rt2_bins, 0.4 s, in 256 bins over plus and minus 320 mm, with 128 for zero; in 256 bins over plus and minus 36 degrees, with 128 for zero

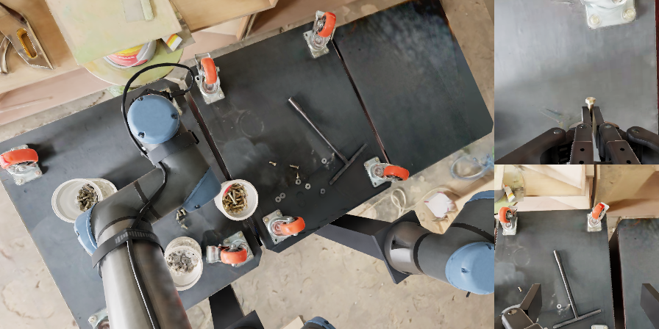R 370 -339 561, 50 2 -86, -1 -100 -3, 88. L 565 214 100, -1 0 -100, -12 -99 1, 5. Camera 456 212 829, -3 -23 -97, -43 -87 22

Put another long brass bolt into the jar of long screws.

0 128 128 128 128 128 128 0 101 114 152 129 128 181 255
